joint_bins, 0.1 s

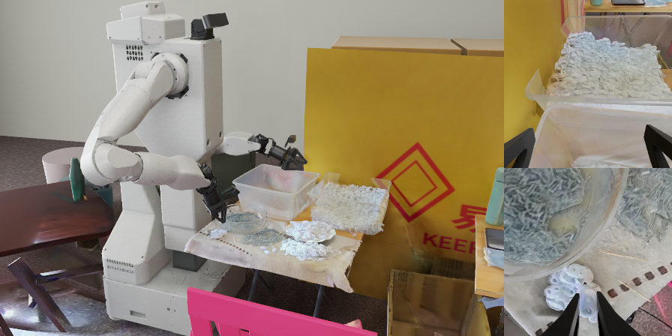R joints -10 -69 71 133 -65 -40 -35, 229 -167 71, 26 25 -93, 66 -75 -2, 14. L joints -32 4 3 -127 4 27 -1, 441 247 181, 93 1 -37, 0 -100 -1, 89. Camera 893 -1730 902, -31 89 -34, 94 33 0

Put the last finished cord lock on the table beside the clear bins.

126 132 124 127 123 128 125 24 128 128 128 128 128 128 128 253
